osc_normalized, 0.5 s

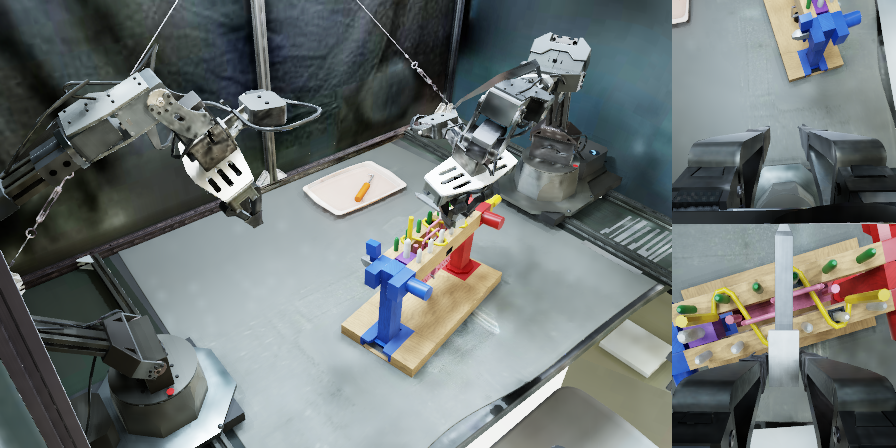R -121 -4 223, 27 -5 -96, -9 -100 2, 20. L -13 295 304, -4 -46 -89, -100 10 -1, 23. Camera -573 586 755, 63 -49 -60, -62 -79 0

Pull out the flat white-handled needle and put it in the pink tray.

[0.348, 0.049, -0.047, 0.000, 0.005, -0.200, 1.00, 0.000, 0.000, 0.000, 0.000, 0.000, 0.000, 0.27]
